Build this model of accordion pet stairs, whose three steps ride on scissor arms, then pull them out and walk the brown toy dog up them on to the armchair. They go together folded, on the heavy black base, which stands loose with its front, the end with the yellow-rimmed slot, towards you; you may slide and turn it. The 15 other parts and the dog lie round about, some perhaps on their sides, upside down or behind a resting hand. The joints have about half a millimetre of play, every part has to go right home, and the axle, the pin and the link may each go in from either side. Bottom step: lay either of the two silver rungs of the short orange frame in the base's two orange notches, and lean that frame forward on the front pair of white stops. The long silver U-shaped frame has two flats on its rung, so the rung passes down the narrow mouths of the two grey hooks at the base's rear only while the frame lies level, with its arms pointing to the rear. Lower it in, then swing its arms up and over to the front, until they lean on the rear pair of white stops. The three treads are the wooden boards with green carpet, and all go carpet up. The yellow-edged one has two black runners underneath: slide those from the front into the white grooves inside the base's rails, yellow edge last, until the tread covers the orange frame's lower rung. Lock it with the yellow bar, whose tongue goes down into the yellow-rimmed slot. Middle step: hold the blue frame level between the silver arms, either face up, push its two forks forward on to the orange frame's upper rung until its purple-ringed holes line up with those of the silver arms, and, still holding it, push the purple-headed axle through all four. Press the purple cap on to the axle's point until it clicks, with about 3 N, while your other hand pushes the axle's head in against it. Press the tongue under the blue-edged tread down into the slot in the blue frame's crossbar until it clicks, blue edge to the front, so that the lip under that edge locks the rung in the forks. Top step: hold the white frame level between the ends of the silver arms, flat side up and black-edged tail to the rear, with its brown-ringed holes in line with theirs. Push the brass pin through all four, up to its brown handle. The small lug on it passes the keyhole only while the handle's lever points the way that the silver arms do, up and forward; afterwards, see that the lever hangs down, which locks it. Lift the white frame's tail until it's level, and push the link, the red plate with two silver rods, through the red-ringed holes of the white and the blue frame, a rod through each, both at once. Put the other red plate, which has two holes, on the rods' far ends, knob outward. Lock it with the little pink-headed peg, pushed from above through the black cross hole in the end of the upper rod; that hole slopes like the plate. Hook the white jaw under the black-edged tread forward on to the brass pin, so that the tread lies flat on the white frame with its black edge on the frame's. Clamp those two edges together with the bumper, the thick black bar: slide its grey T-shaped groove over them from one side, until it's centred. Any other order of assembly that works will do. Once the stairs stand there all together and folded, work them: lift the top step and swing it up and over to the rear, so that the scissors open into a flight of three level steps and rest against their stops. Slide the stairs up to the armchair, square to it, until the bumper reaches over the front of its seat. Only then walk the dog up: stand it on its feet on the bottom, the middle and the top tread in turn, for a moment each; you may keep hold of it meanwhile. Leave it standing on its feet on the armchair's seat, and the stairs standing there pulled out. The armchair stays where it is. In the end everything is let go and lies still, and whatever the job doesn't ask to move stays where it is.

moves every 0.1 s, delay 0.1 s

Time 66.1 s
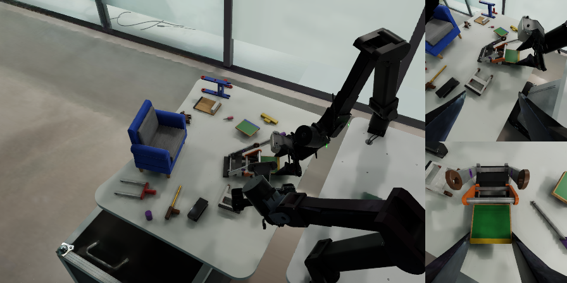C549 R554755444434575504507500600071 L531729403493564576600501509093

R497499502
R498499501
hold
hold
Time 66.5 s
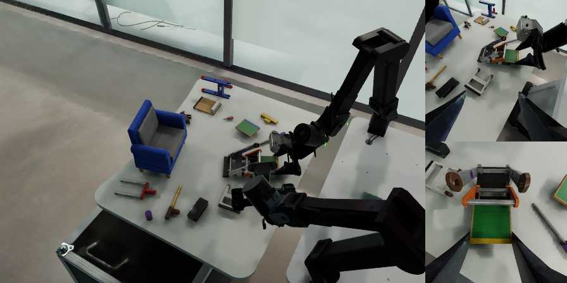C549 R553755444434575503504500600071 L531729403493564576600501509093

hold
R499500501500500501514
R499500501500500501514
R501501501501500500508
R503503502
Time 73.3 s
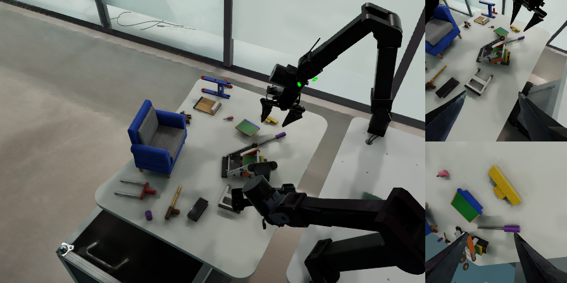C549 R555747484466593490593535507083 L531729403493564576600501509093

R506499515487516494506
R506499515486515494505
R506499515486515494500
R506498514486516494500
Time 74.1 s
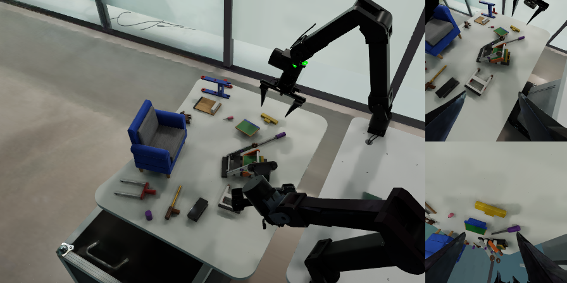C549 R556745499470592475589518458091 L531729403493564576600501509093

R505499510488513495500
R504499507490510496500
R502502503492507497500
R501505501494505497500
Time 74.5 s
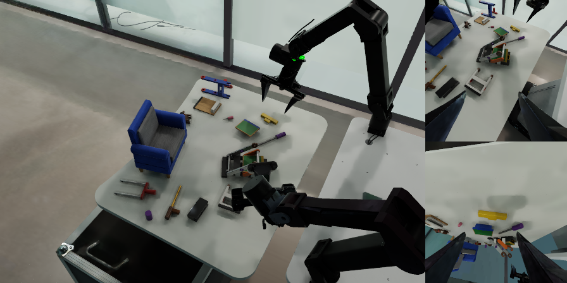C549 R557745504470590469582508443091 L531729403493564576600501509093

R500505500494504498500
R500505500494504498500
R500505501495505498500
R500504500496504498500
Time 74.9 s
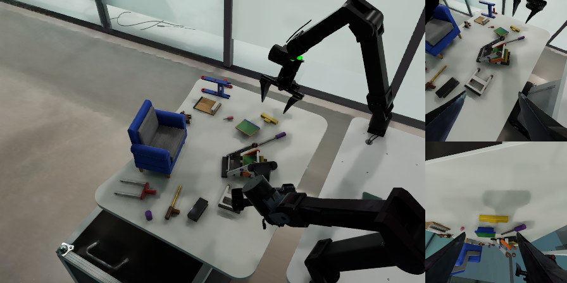C549 R557748506470589466579503439091 L531729403493564576600501509093

R500501499497502499500
hold
R500499497
R500500497
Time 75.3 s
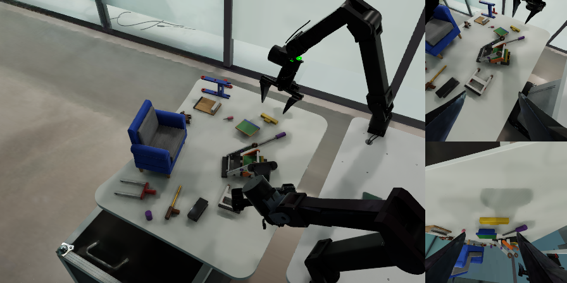C549 R557748506471589466578501437091 L531729403493564576600501509093

R500499497
R501499497
R501500498
hold
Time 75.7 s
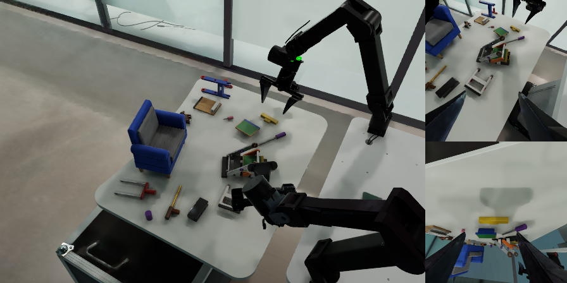C549 R556748506471589465577500437091 L531729403493564576600501509093

hold
R498507496
R496513493499500501500
R496515492
R495511495
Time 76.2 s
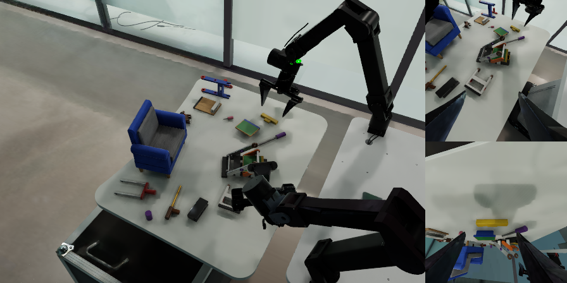C549 R556751504471588464577499436091 L531729403493564576600501509093

R496507498
R496506498
R497507497
R497506497
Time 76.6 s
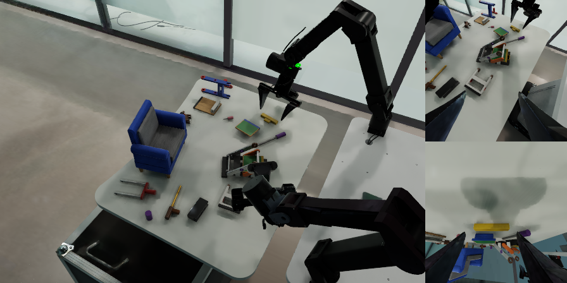C549 R555754503470588464577500436091 L531729403493564576600501509093

R497506497
R497507497
R497507497
R498504499
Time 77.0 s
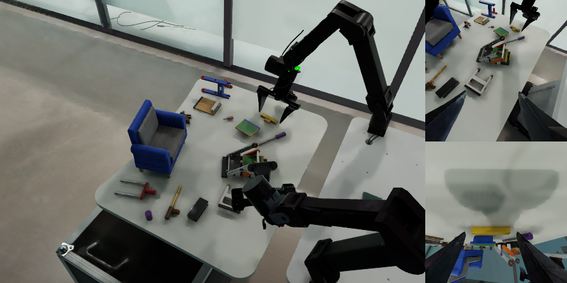C549 R554756502470588463577500436091 L531729403493564576600501509093

R499502500
hold
hold
R500501500500500500460
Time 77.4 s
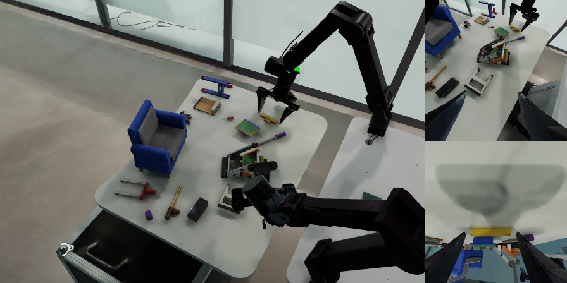C549 R554757501470588464577500436091 L531729403493564576600501509093

R500501500500500500460
R500501500500500500460
R500500500500500500460
R500500500500500500460
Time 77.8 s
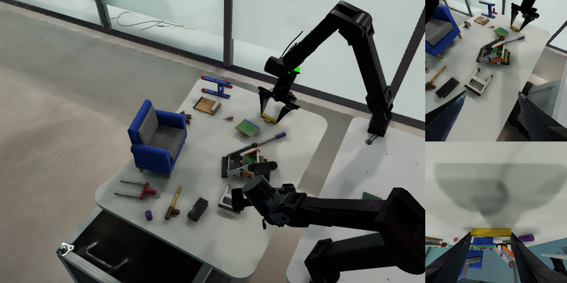C549 R554757501470588464577500436069 L531729403493564576600501509093

R500500500500500500460
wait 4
R500487498503497502490
R500473497506493503490
R499472495510488504490
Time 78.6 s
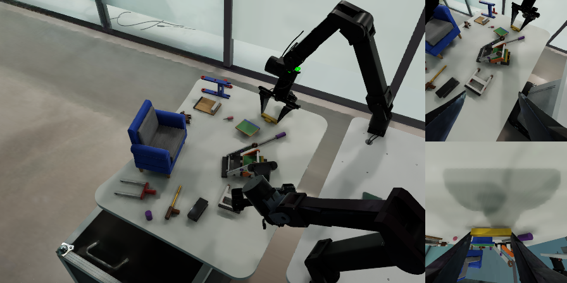C549 R554755501470588464578501438069 L531729403493564576600501509093

R499481494513485505490
R501488492515484505490
R500489492515484506490
R497490492515484507490
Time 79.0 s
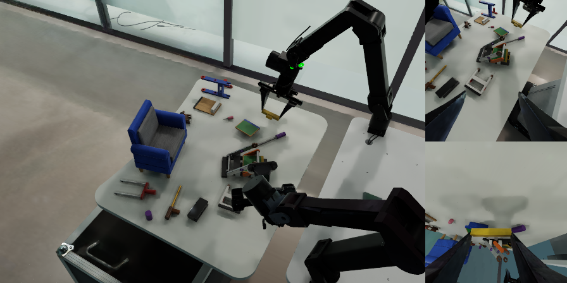C549 R554748497470591472587514454069 L531729403493564576600501509093

R497491492515484508490
R497492491516484508490
R496493490516484508490
R495494490516484508490
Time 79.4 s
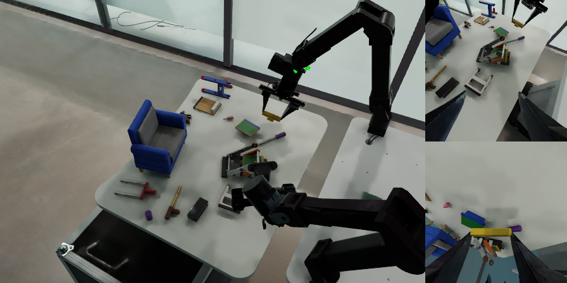C549 R554746492467592481593528476069 L531729403493564576600501509093

R495494490516484508490
R494494490516484508490
R493495489516484509490
R494495489516484509490
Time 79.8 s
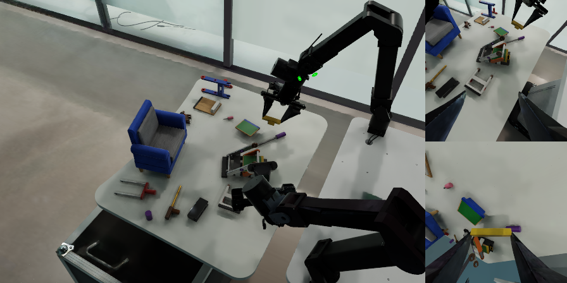C549 R554745486462592489592538501069 L531729403493564576600501509093

R493495489516485509490
R493495489516485510490
R493495488516485510490
R492494488516485510490
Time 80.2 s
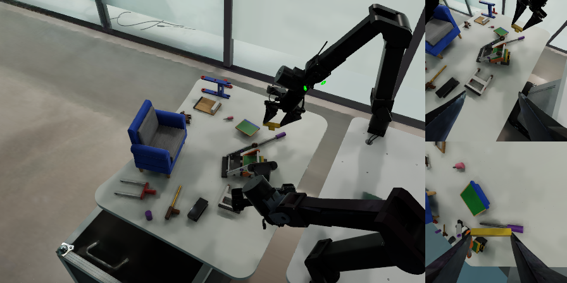C549 R554745480455589496586544527069 L531729403493564576600501509093

R491494488516486511490
R491494488516486511490
R491494488517486511490
R491493488517486512490
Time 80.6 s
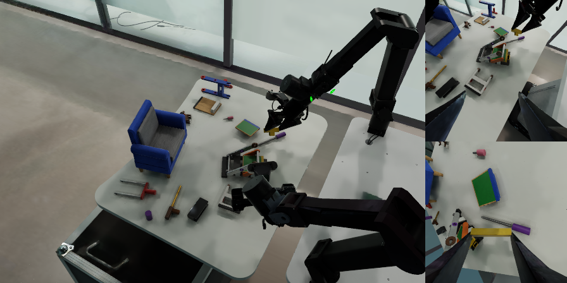C549 R553746474446584501573546550069 L531729403493564576600501509093

R491493487517487512490
R491492487516488512490
R491492487516488513490
R491492486517488513490
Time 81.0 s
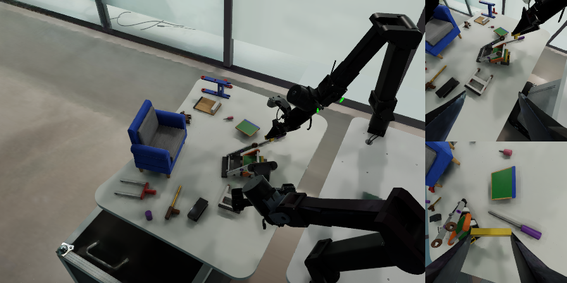C549 R553746468436577505557542571069 L531729403493564576600501509093

R491493485517488513490
R490492485517489513490
R491492485517489513490
R491491483516490514490
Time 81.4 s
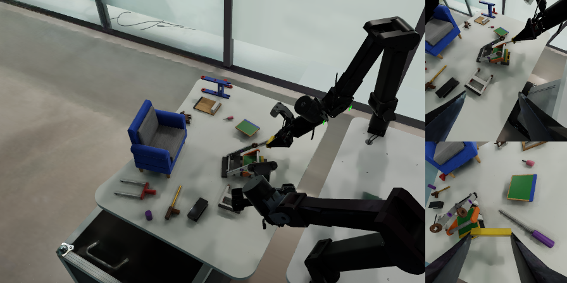C549 R551746461426567507538533586069 L531729403493564576600501509093

R491491483516490515490
R490491482516491515490
R490490482516491516490
R491490481516492516490
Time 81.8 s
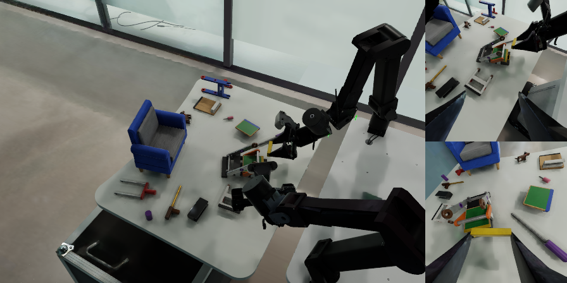C549 R550747454416554506520520596069 L531729403493564576600501509093

R492489482514494515490
R493489488510496512490
R494493494507498509490
R495498496505500507490
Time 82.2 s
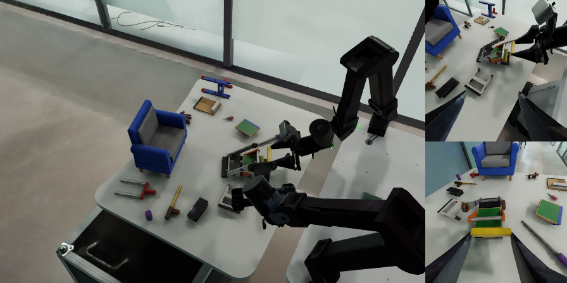C549 R548746447409542504508507599069 L531729403493564576600501509093

R496500496504500506490
R496499497503500506490
R496499498502500506490
R496499498502500506490
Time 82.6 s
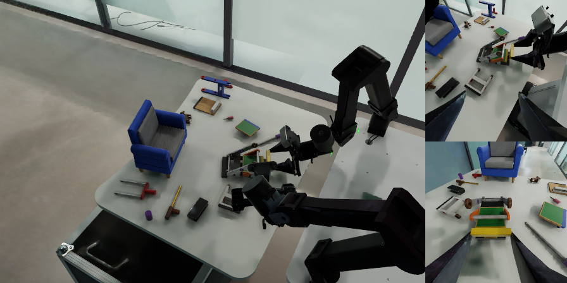C549 R548749445408538504505502600069 L531729403493564576600501509093

R496498497502501506490
R496497498502501505490
R497495500501501504490
R498494502501501503490
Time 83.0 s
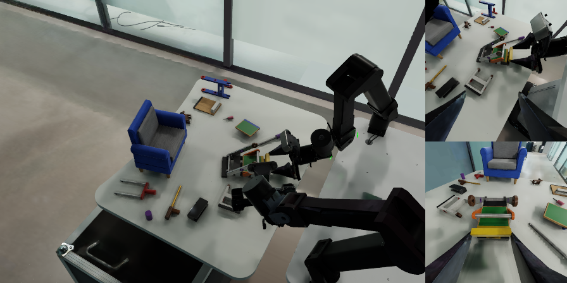C549 R547751444407535504504500600069 L531729403493564576600501509093

R498494503500502503490
R498494502500502502490
R498494502500502502490
R499496501
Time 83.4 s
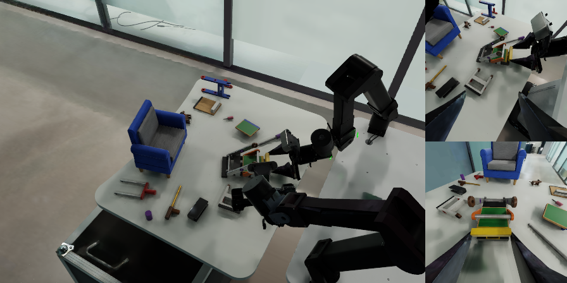C549 R547750444406534504504500600069 L531729403493564576600501509093

R499497501
R499497500
R499498500
hold
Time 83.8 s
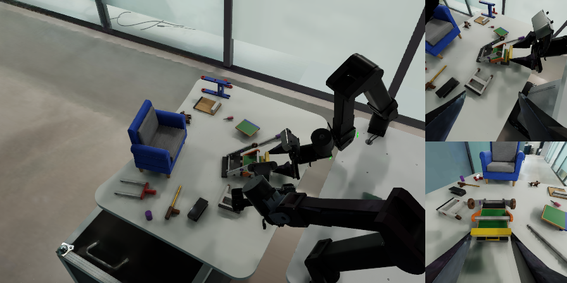C549 R547750444406534505505500600069 L531729403493564576600501509093

hold
R500501500501500501490
R500503500
R501505500501500501490
R501505501501501501490
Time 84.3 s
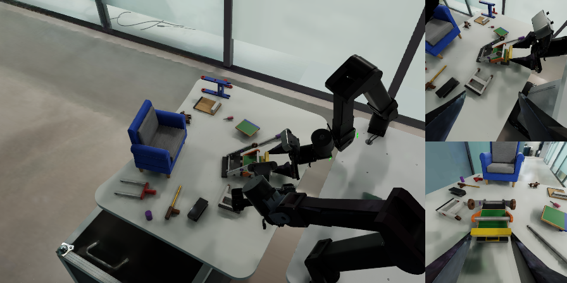C549 R547750444406532505505499600069 L531729403493564576600501509093

R501506501
R500508500
R500507500500500496490
R499505500500499491490
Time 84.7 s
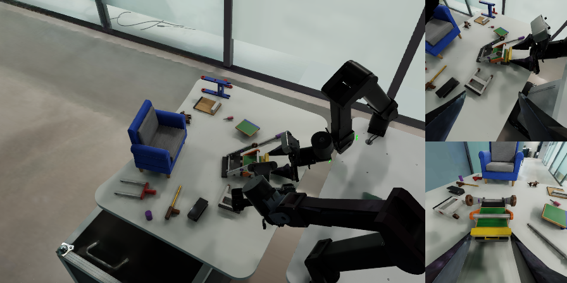C549 R547752444405532507506498600069 L531729403493564576600501509093

R499506500499499488490
R500510500499499486490
R501511500499500490490
R502511500500500494490
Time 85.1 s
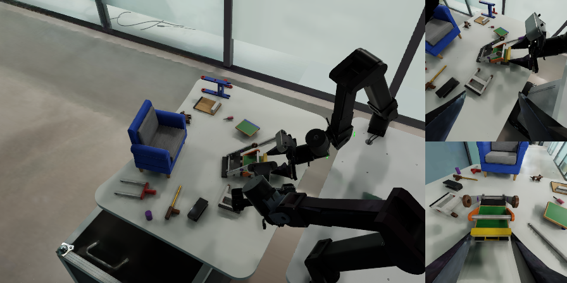C549 R546752444410542506506498600069 L531729403493564576600501509093

R503512500500499496490
R500500500500500500490
hold
hold
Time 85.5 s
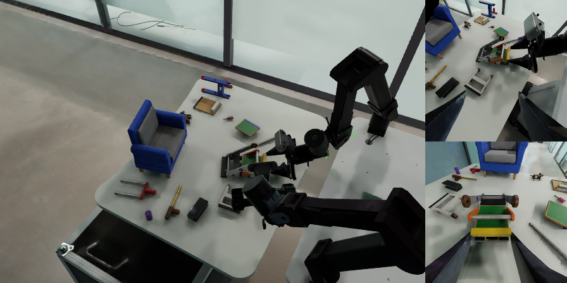C549 R545752444410543506507499600069 L531729403493564576600501509093

hold
hold
R503500500501500506490
R505498500502500512490
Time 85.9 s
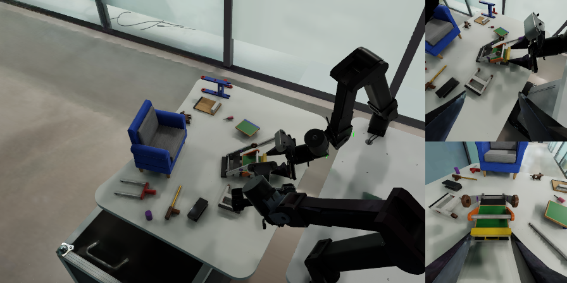C549 R545752444409542506507499600069 L531729403493564576600501509093

R504497499502500513490
R500494499500500508490
R499495499499500504490
R500498500
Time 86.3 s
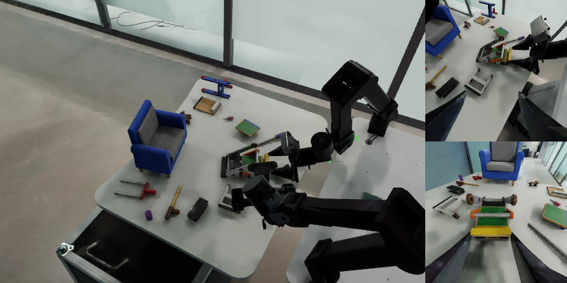C549 R547752444405531507506498600069 L531729403493564576600501509093

hold
hold
hold
R500502500500500499490
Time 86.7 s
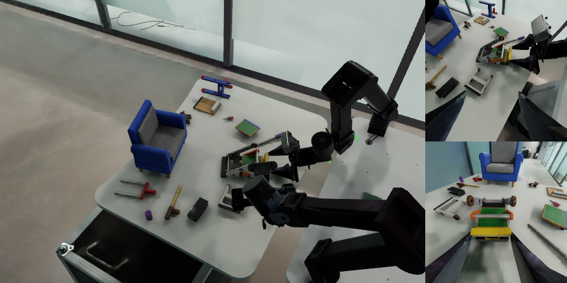C549 R546751444405531507507499600069 L531729403493564576600501509093

R500503500500500497490
R500505501500500496490
R499505500500500496490
R498507500499500491490
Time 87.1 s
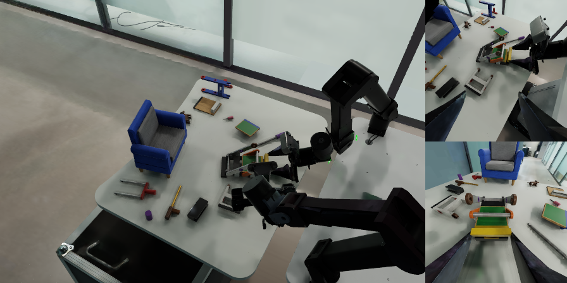C549 R547752444406533507507497600069 L531729403493564576600501509093

R497508499498500486490
R498510500498500489490
R501513500499499493490
R500500500500500500490
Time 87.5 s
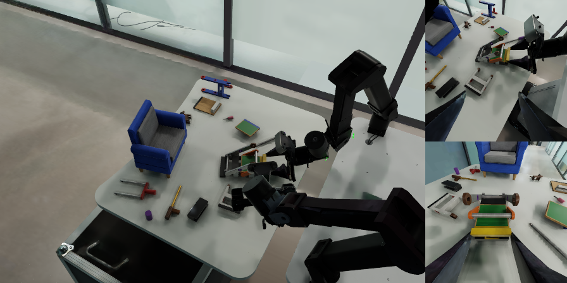C549 R545752444409541508508499600069 L531729403493564576600501509093

R500500500
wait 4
R502500500500500506490
R503498500501501512490
R502497500501500509490
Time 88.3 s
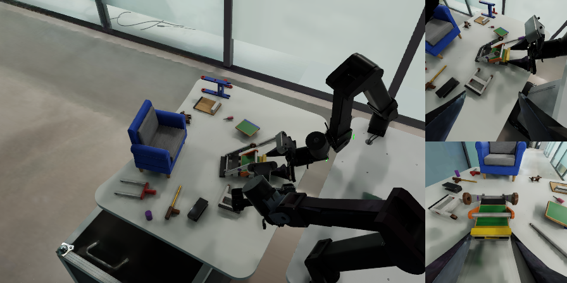C549 R545753444407537508508499600069 L531729403493564576600501509093

R500494499500500505490
R499496499
hold
hold
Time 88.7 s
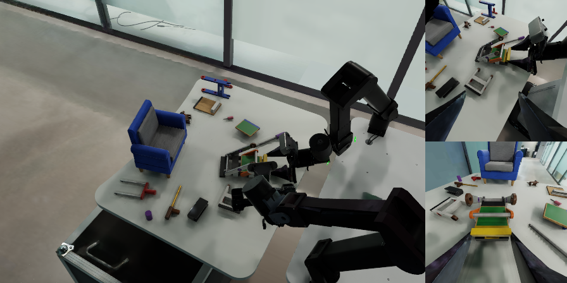C549 R545752444405532508508499600069 L531729403493564576600501509093

hold
R499502500499500496490
R499505500499500491490
R499508499499499488490
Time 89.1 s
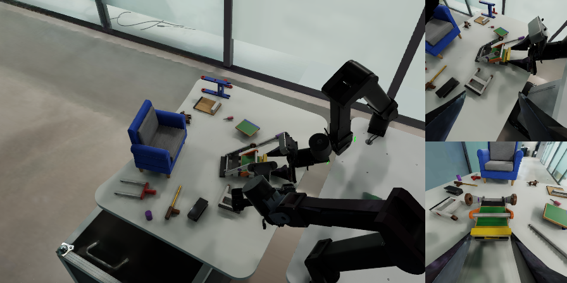C549 R545752444406534509509498600069 L531729403493564576600501509093

R499511499499499487490
R500511499499499490490
R503512500500499493490
R504512500500498495490
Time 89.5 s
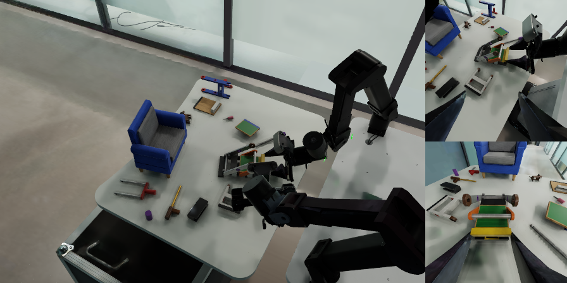C549 R544752444409541509509499600069 L531729403493564576600501509093

R504511500500498495490
R500500500500500500490
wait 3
R501500500
R502499499501500499490
R502500499
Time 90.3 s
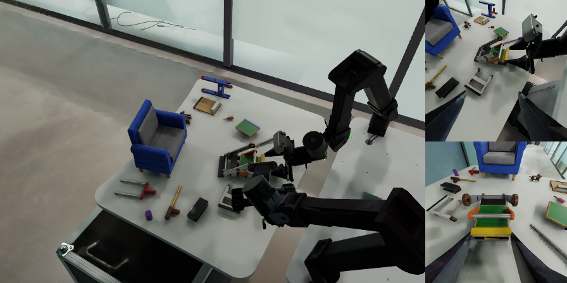C549 R544752444409541509509499600069 L531729403493564576600501509093

hold
R500498500
R500498500
R500498500
hold
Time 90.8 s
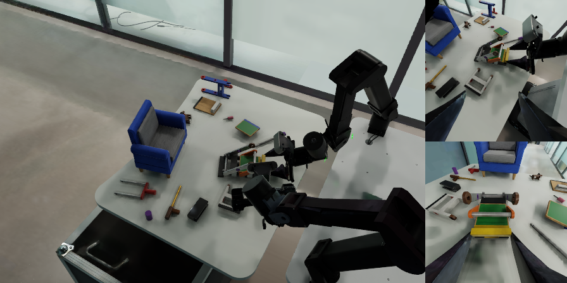C549 R544752444410542509509498600069 L531729403493564576600501509093

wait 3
R499501500
R499503500500501499490
R499504500
R500506500
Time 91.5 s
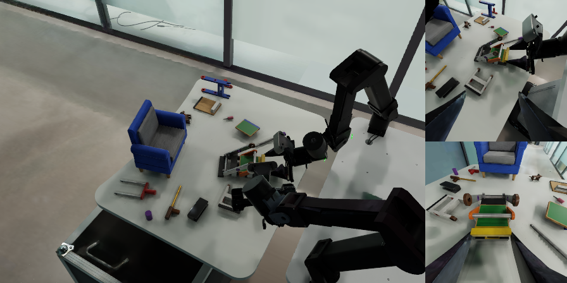C549 R544752443410542509510498600069 L531729403493564576600501509093

R501507500
R500507500
R500509500499500498490
R501510500500499497490
